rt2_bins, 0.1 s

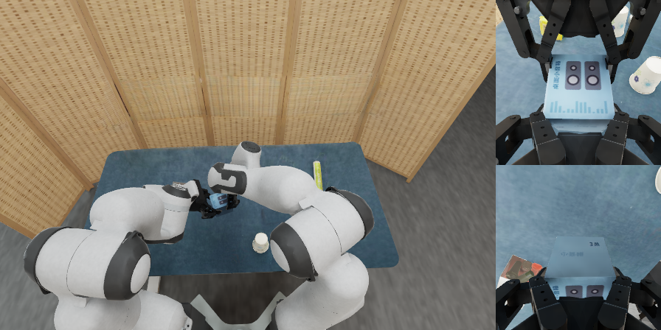R 428 28 166, -11 32 -94, -95 -32 0, 59. L 413 70 159, 24 -66 -71, -94 -34 0, 58. Camera -103 -50 1185, 57 -2 -82, -3 -100 0

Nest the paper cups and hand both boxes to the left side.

0 128 128 128 128 128 128 198 128 128 128 128 128 128 200
